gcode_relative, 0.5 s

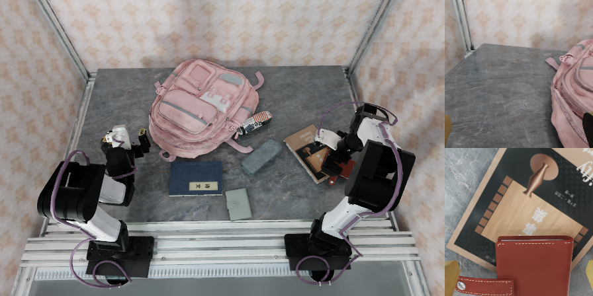R 282 -387 64, 13 17 -98, 87 -49 3, 96. L 361 312 121, 97 16 -17, 17 -98 3, 97. Camera -176 -11 957, 49 0 -87, -2 -100 -1

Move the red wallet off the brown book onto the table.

T1 G91 G1 X5.9 Y-13.1 Z-3.7 A0.0 B-0.1 C-0.5 S97.0
